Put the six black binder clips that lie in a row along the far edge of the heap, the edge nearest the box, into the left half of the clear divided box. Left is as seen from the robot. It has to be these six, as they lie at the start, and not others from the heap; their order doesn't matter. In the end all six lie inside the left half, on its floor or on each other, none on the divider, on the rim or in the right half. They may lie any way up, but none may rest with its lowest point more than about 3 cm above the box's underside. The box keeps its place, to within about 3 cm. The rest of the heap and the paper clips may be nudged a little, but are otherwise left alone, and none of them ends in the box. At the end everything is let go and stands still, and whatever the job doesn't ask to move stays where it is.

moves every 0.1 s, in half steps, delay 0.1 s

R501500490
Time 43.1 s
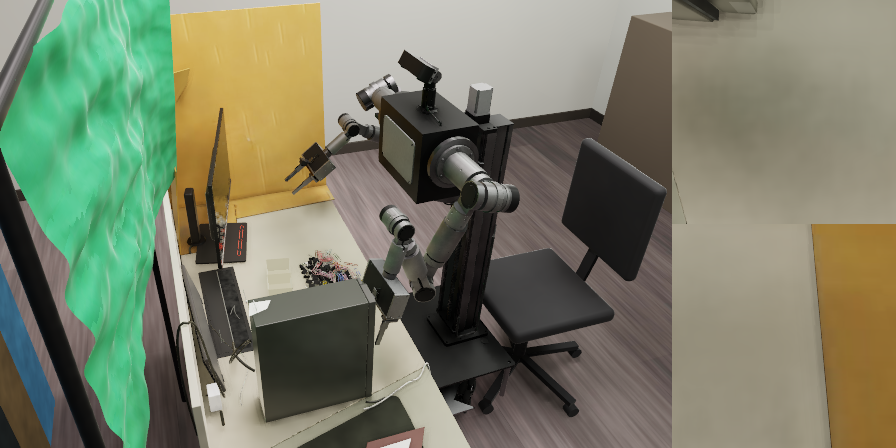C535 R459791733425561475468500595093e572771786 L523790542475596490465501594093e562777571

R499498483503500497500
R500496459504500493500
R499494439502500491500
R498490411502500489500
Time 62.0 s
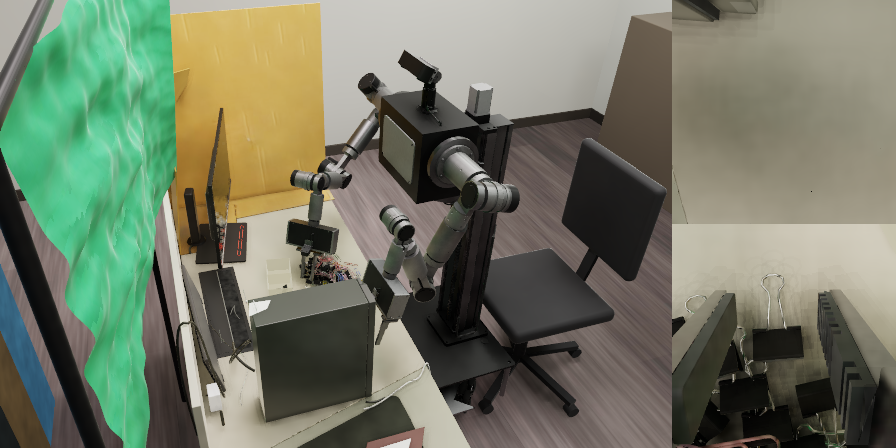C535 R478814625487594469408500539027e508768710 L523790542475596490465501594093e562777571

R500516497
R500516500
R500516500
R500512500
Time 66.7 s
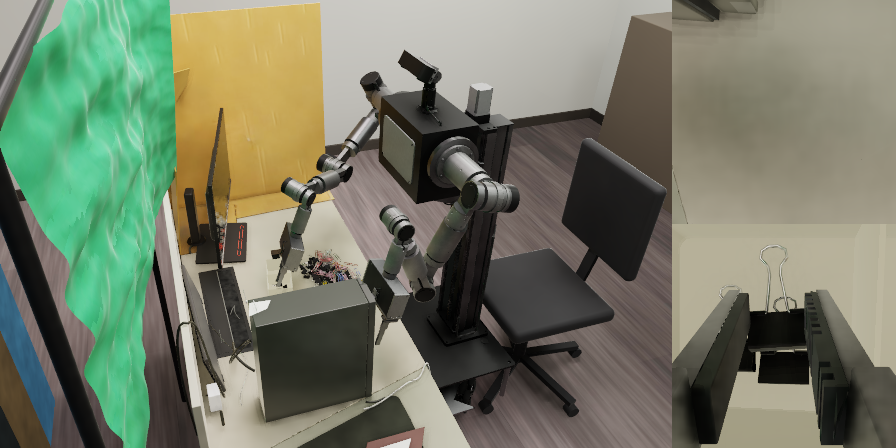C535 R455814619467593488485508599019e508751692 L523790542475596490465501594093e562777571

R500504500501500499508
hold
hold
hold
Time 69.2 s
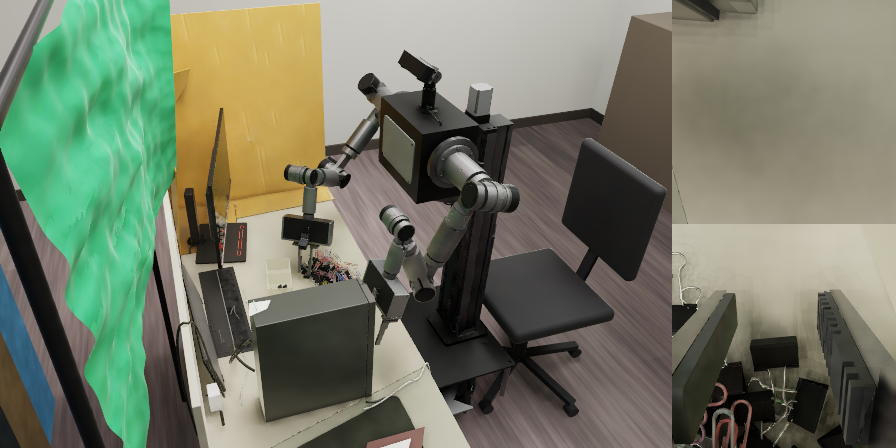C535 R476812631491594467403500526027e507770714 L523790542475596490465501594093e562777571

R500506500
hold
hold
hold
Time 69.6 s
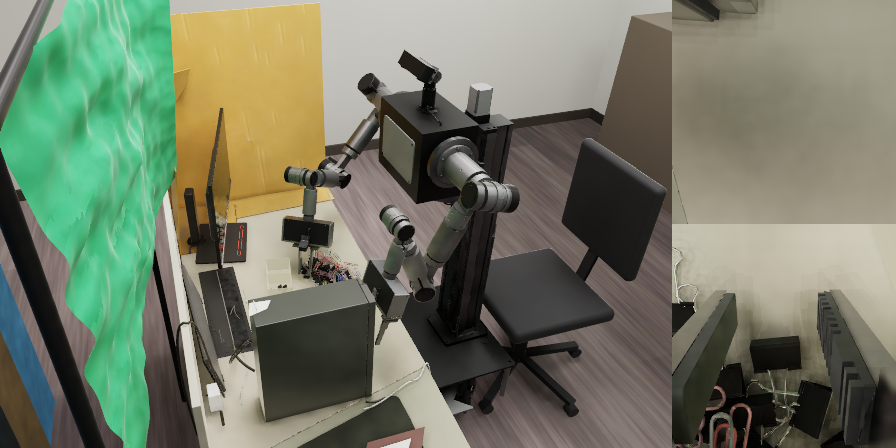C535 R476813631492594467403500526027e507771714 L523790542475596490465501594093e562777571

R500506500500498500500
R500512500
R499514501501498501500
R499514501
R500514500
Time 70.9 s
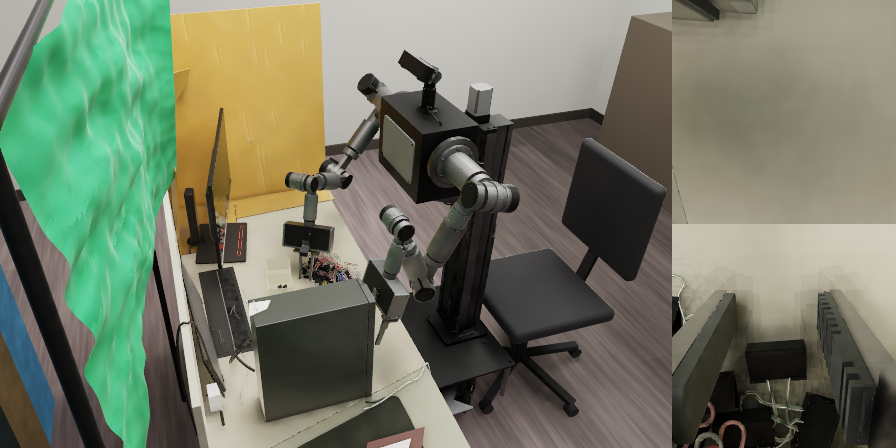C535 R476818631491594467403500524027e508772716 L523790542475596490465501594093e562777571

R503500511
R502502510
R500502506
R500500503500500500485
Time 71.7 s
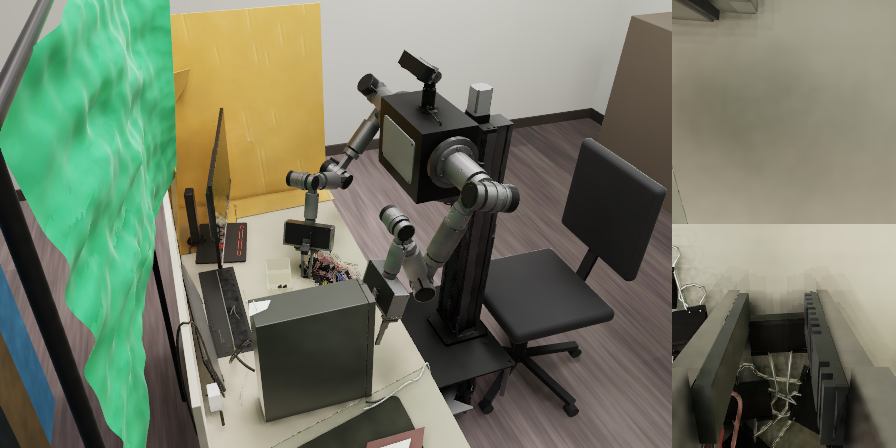C535 R477818633491594467403499524019e509773718 L523790542475596490465501594093e562777571

R500500500500500500494
R500500500500500500504
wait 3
R500486500
R500472500
R494456497499506499500
R490440493499510499500
R475440480496530499500
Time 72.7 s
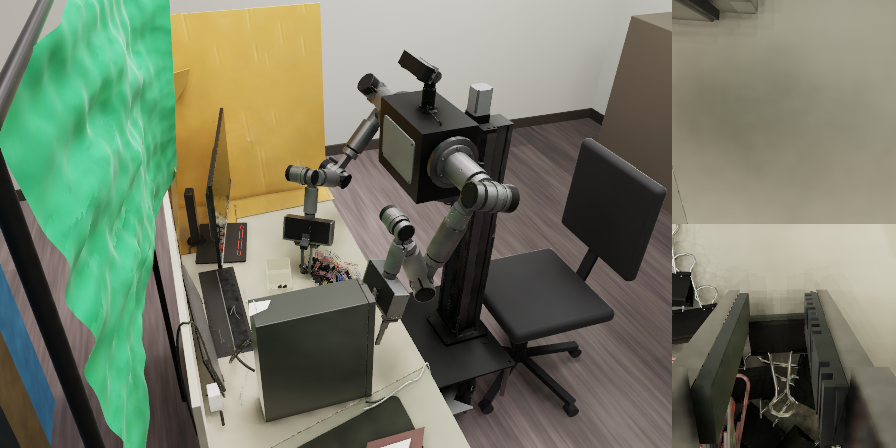C535 R476812634491594467404500527019e507771715 L523790542475596490465501594093e562777571

R461446469493550496500
R455464461491562498500
R447484457490570499500
R446494455490570499500
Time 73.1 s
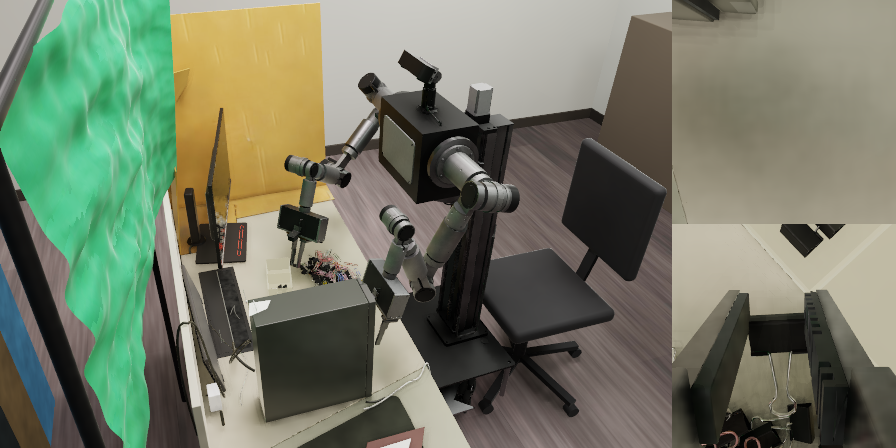C535 R467802627480593468423505563019e507765706 L523790542475596490465501594093e562777571

R447498457490570499500
R452504458490564502500
R453510459490560505500
R468510470494544503500
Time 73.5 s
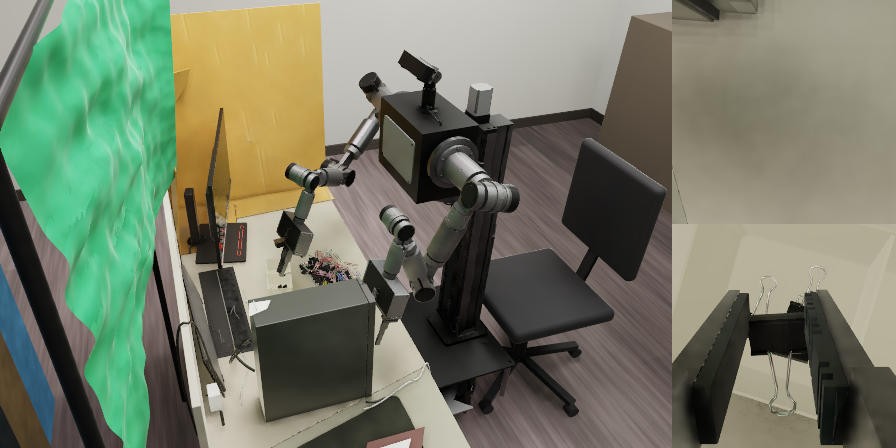C535 R456803618464590476466511593019e510758697 L523790542475596490465501594093e562777571

R478508482497526503500
R488504492499510501500
hold
hold
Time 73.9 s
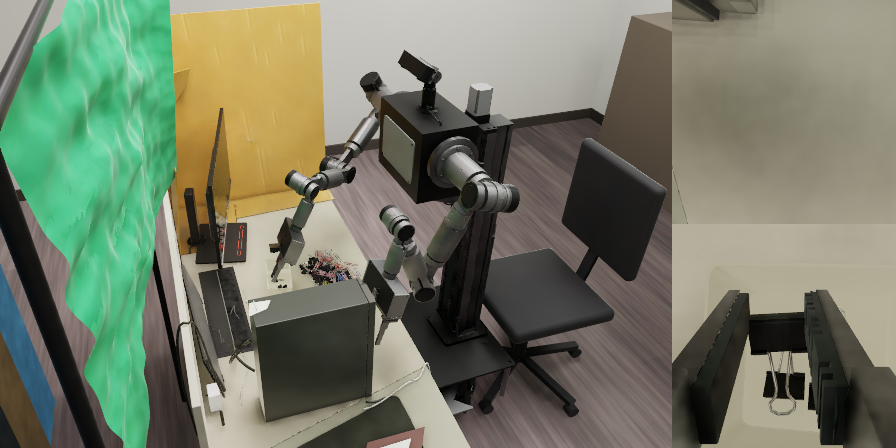C535 R452805615459589481482513598019e510753692 L523790542475596490465501594093e562777571

hold
R500506500
R500510500501502501500
R500520503
R500526500
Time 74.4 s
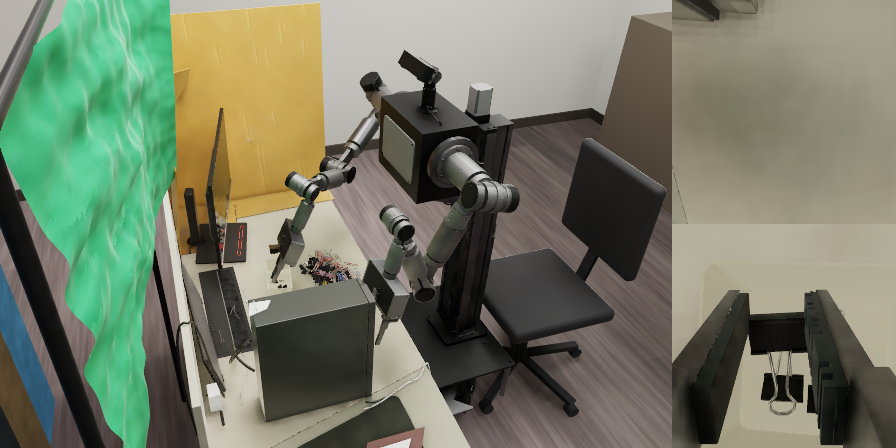C535 R452806614459589481482513598019e510753692 L523790542475596490465501594093e562777571

R500530500
R499530501
R499526501
R500522500
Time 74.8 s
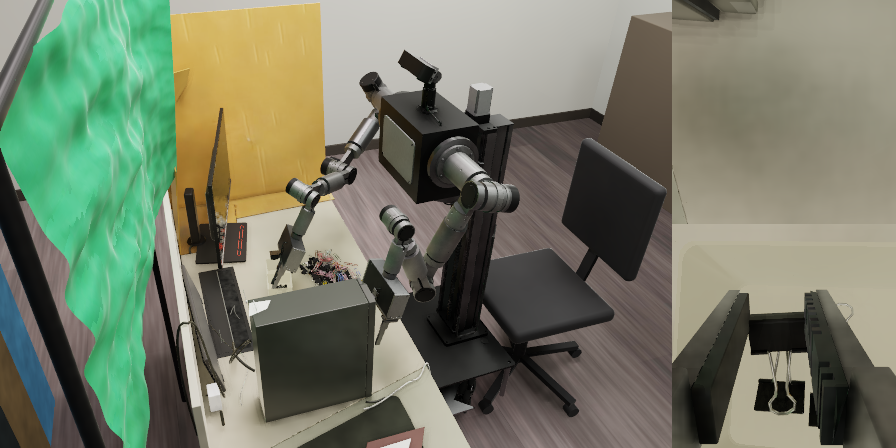C535 R452812614459589481482513598019e511754692 L523790542475596490465501594093e562777571

R500512500500502500514
R500504500500502500508
R500500500
hold
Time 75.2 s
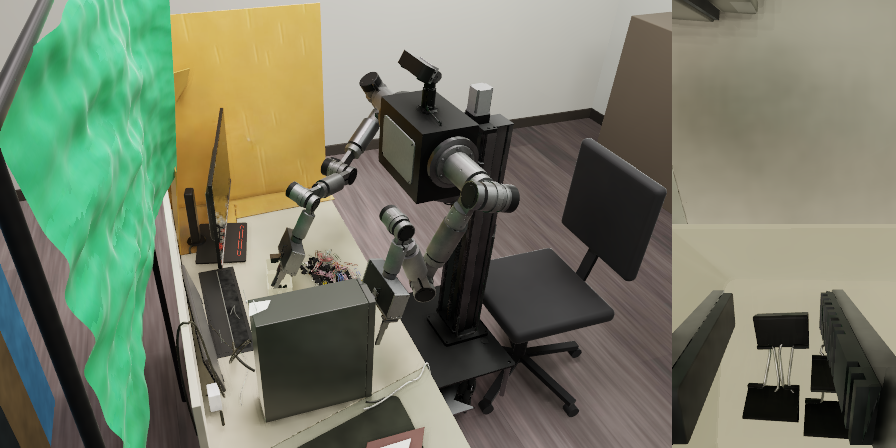C535 R452814615459589482483512598028e511754693 L523790542475596490465501594093e562777571

hold
hold
R500488500
R500478500
R501468501
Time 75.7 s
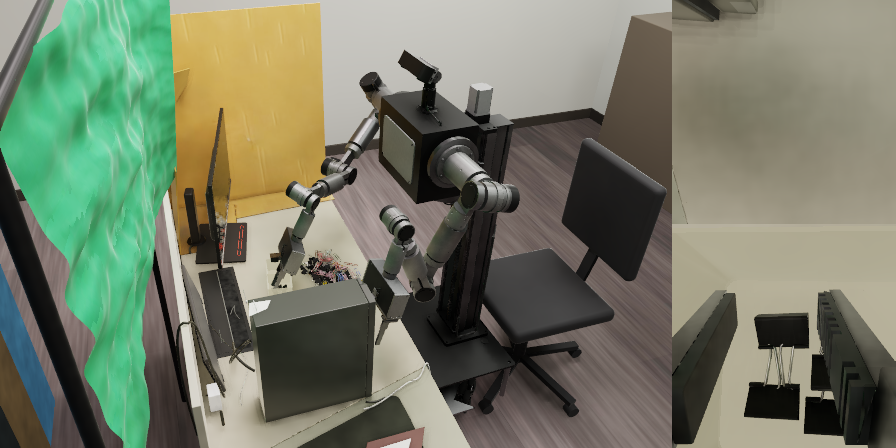C535 R452813615458589482483512598027e511754693 L523790542475596490465501594093e562777571

R501458501
R516466518501514499500
R530480536506528497500
R546492556508540494500
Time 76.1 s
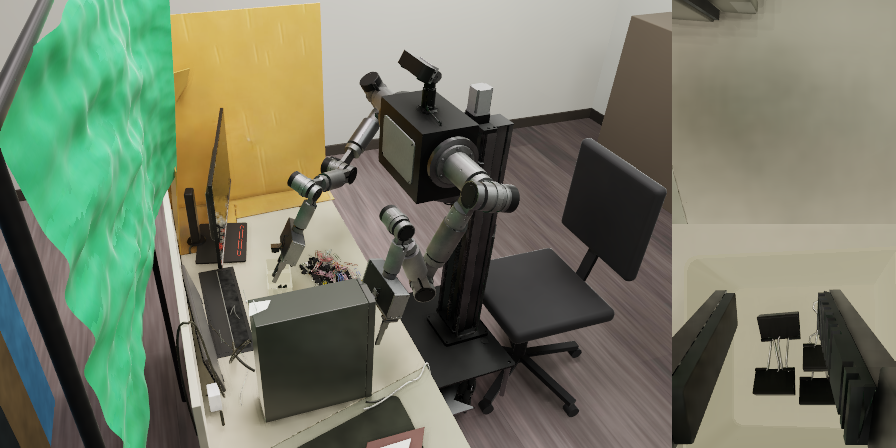C535 R454805617458589486491512599027e512753691 L523790542475596490465501594093e562777571

R559498568508550491500
R564506570507550490500
R562510571507550490500
R555520564507546490500
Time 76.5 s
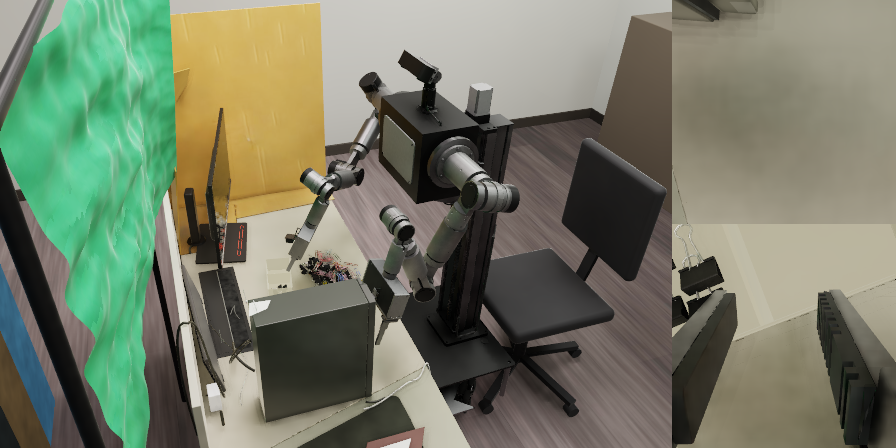C535 R466806632462592506529506596027e518754690 L523790542475596490465501594093e562777571

R546524556505540491500
R527526533503522494500e496512510
R512526511500508497500e488510510
R504520504
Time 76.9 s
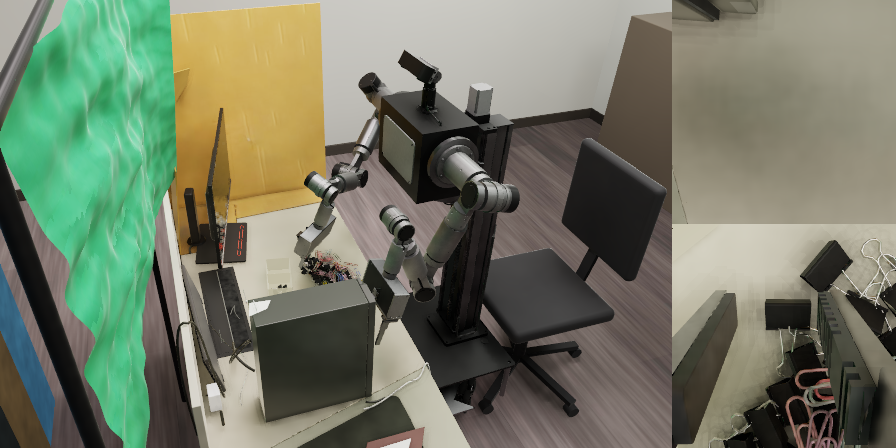C535 R475811641470594517550501586027e521756691 L523790542475596490465501594093e562777571

R499514501
R500508500
hold
hold
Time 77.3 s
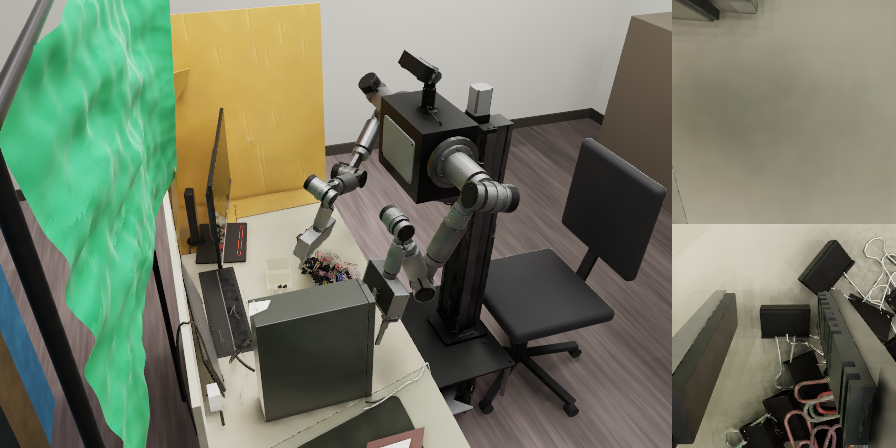C535 R474813642470594517551501586027e520757691 L523790542475596490465501594093e562777571

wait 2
R500506500503498500500
R500510500
R499512499
R500516497
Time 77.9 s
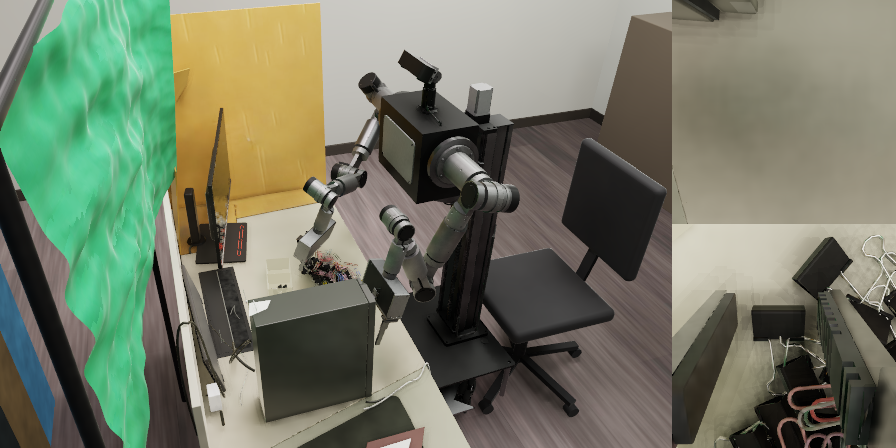C535 R474815642470594518551500586027e520757692 L523790542475596490465501594093e562777571

R501516499
R501514501e488504508
R500510500e485502508
R499508501
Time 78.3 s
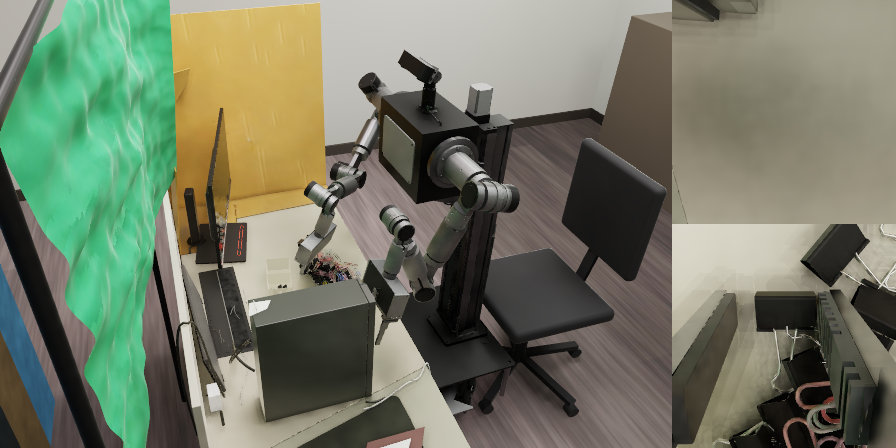C535 R475818641470594517550500586027e520758692 L523790542475596490465501594093e562777571

R500504500500500500485
R500502500500500500485
R500500500500500500493
R500500500500500500494
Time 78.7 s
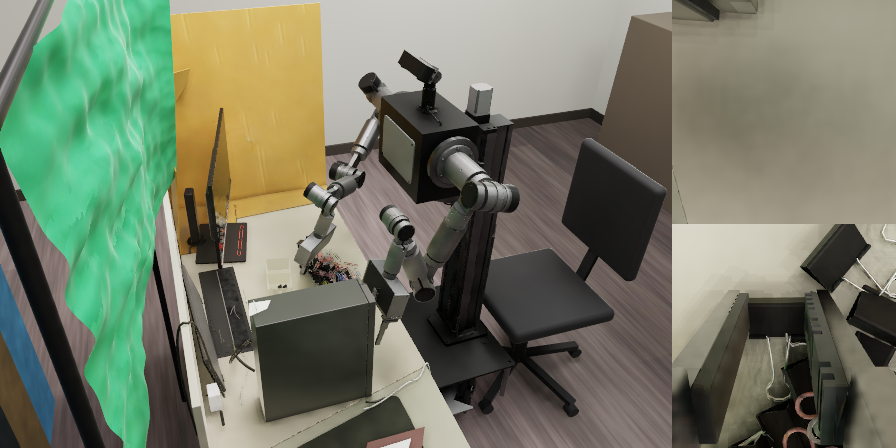C535 R475818641470594518550500586019e519758692 L523790542475596490465501594093e562777571

R499500501500500500494
R500500500500500500494
R500500500500500500504
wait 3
R500488500
R500474500
R494456495500496500500
R488442489499490501500
